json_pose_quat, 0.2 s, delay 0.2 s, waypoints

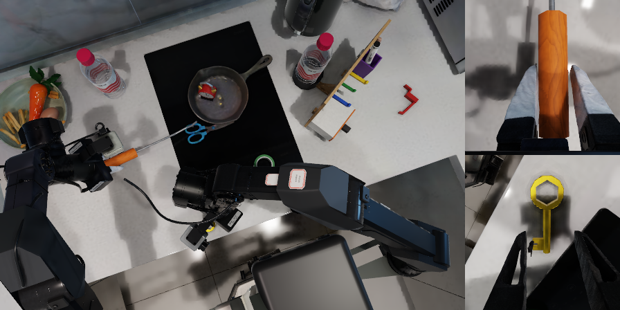R 240 69 71, -12 23 -96, 86 51 1, 34. L 437 236 102, 5 -42 -91, -99 -16 1, 22. Camera 230 24 906, 15 -6 -99, -38 -93 0
{"right": {"position": [0.240, 0.069, 0.071], "rotation": [0.113, -0.492, -0.860, -0.071], "gripper": 0.034}, "left": {"position": [0.437, 0.236, 0.102], "rotation": [0.144, 0.744, -0.633, 0.159], "gripper": 0.022}}

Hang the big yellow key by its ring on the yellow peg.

{"right": {"position": [0.240, 0.069, 0.051], "rotation": [0.113, -0.492, -0.860, -0.068]}, "left": {"position": [0.438, 0.236, 0.103], "rotation": [0.142, 0.742, -0.635, 0.163], "gripper": 0.000}}
